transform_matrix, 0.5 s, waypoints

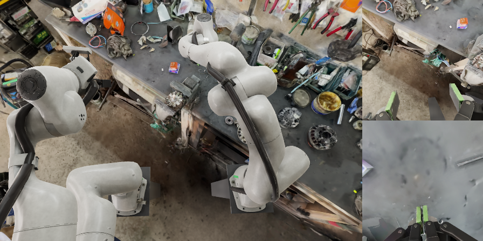R 683 -88 44, -1 0 -100, 64 -77 0, 5. L 354 354 401, 50 -1 -87, -2 -100 0, 87. Camera -45 32 1088, 33 0 -94, -3 -100 -1
right matrix: 0.769 0.639 -0.009 0.683 0.639 -0.769 -0.002 -0.088 -0.008 -0.004 -1.000 0.044; gripper: 0.005
left matrix: 0.868 -0.020 0.496 0.354 -0.019 -1.000 -0.008 0.354 0.496 -0.003 -0.868 0.401; gripper: 0.087

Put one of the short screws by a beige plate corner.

right matrix: 0.882 0.471 -0.009 0.536 0.471 -0.882 -0.001 -0.207 -0.008 -0.003 -1.000 0.046; gripper: 0.000
